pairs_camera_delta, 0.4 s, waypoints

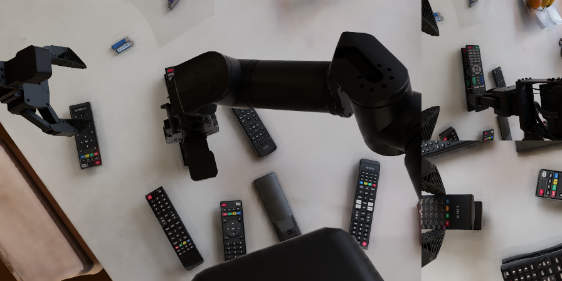R -39 -11 1189, 0 21 98, -97 23 -5, 48. L -212 -85 1040, 66 1 75, 16 97 -16, 95. Camera 1224, 0 -17 -99

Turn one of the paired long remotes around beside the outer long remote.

R: position x=-8 y=+6 z=+18 rotation rx=-0.5 ry=+0.1 rz=+0.0 grip=+22 | L: grip=-1
